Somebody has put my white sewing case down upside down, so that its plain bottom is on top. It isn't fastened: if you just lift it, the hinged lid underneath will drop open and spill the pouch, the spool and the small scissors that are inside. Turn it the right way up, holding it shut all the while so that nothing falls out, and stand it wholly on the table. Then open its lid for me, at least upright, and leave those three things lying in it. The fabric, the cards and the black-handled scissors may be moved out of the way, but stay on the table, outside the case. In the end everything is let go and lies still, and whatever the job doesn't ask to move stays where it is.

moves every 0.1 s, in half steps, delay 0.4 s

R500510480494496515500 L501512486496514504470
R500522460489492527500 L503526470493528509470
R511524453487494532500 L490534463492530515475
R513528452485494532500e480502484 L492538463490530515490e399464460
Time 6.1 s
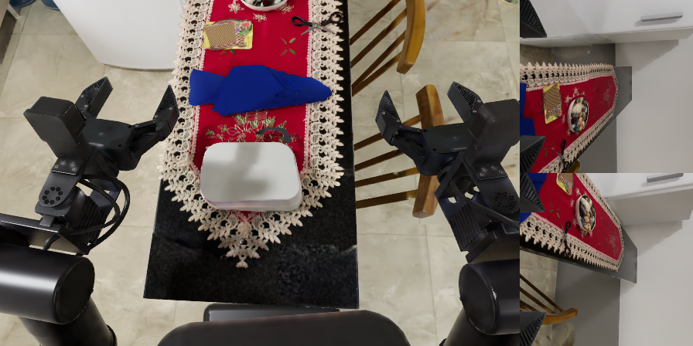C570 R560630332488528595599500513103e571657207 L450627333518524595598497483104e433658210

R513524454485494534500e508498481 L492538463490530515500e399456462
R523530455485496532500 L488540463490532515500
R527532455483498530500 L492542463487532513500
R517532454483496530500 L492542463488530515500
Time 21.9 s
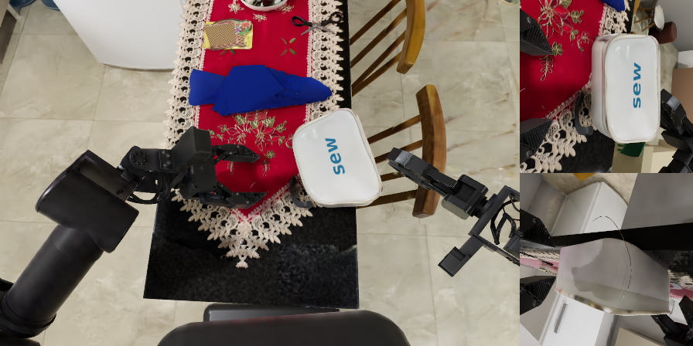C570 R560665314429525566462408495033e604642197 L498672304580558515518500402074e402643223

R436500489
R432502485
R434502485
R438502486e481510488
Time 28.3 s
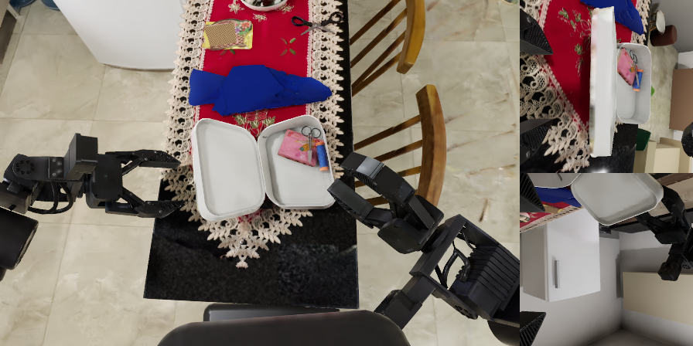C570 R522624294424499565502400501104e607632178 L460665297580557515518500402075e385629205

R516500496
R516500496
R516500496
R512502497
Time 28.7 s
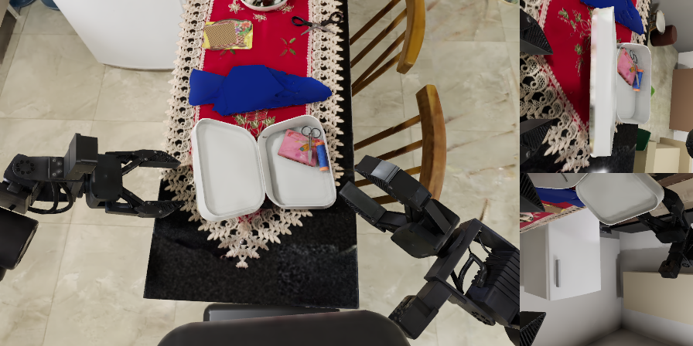C570 R526623292424499565502400501104e608629175 L460665297580557515518500402075e385629205

R506502499
hold
hold
hold
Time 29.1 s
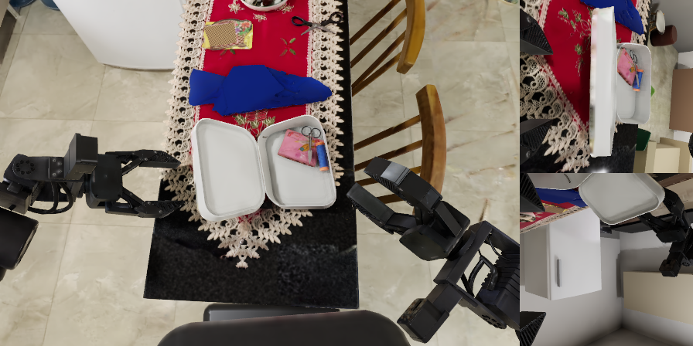C570 R528622292424499565502400501104e609628174 L460665297580557515518500402075e385629205

hold
hold
hold
hold
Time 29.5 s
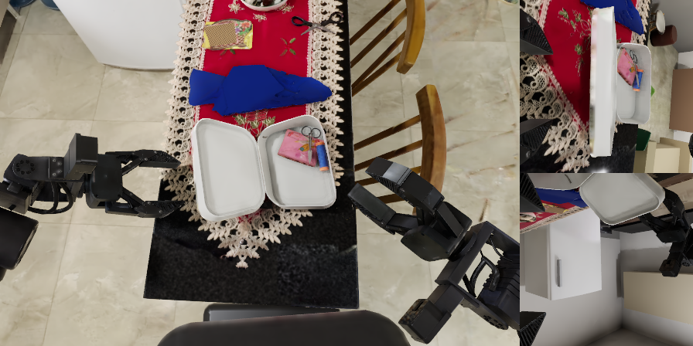C570 R529622291424499565502400501104e609627174 L460665297580557515518500402075e385629205

hold
hold
hold
hold
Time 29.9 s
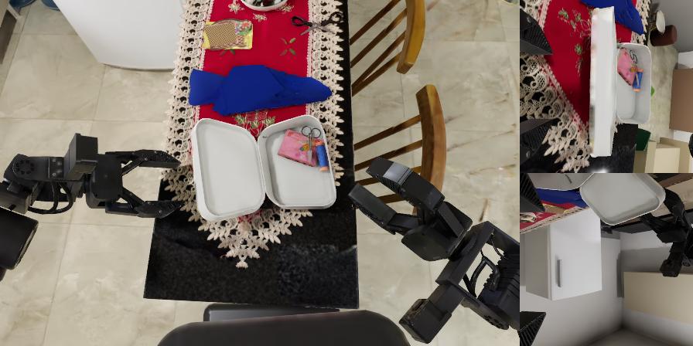C570 R529622292424499565502400501104e609627174 L460665297580557515518500402075e385629205

hold
hold
hold
hold
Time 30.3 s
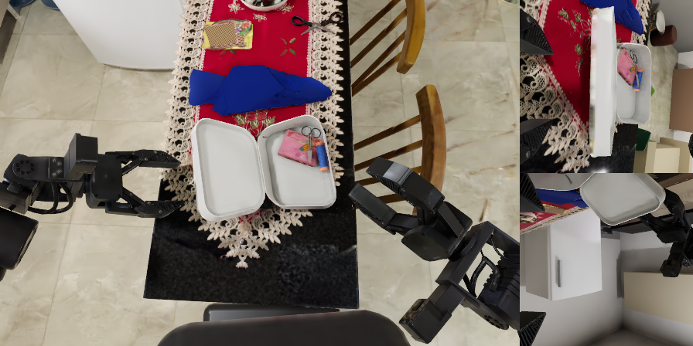C570 R529622292424499565502400501104e609627174 L460665297580557515518500402075e385629205

done
